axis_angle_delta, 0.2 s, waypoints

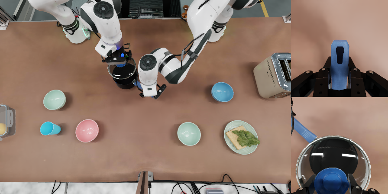R 376 -127 211, -1 -1 -100, 9 -100 1, 63. L 511 31 86, 0 0 -100, 76 -65 0, 28. Camera 827 26 940, -32 -1 -95, 0 100 -1

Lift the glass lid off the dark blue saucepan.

right position: 0.0 0.0 0.1; rotation: 0.65 -0.69 0.31 0.5; gripper: 2.2
left position: 0.0 -0.2 -0.2; rotation: -0.18 -0.14 0.97 0.5; gripper: 0.5
